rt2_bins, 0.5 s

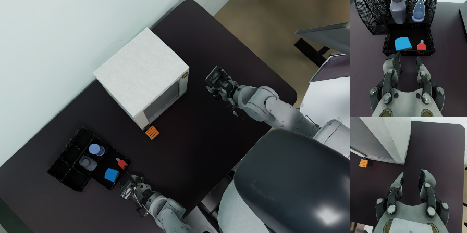R 407 -224 173, 76 9 -64, 12 -99 0, 37. L 388 276 33, 90 17 -41, 19 -98 0, 36. Camera 253 126 1334, 14 -13 -98, -70 -71 0

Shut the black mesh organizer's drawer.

0 128 128 128 128 128 128 178 134 129 126 128 128 127 179
